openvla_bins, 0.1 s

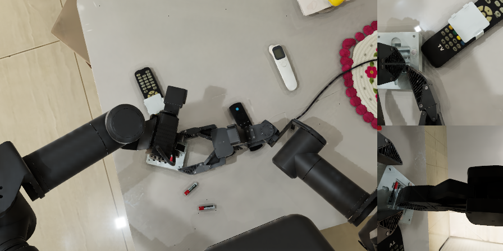R -33 76 1030, -93 27 23, -23 -95 20, 72. L -52 65 1029, 1 19 98, 97 22 -5, 0. Camera 1063, 0 -20 -98

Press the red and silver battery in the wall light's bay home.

128 128 128 128 128 128 170 128 128 129 128 128 128 0
